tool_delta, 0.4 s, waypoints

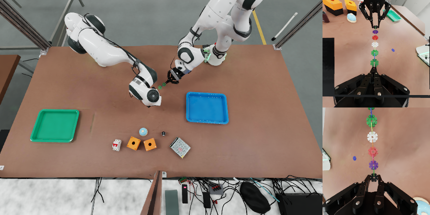R -154 930 390, -27 92 28, 59 39 -71, 30. L 37 937 556, -65 74 -15, -60 -38 70, 2. Camera 1043, -1 94 34, 100 1 0

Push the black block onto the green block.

R504500501501501499514 L505502500499501500498
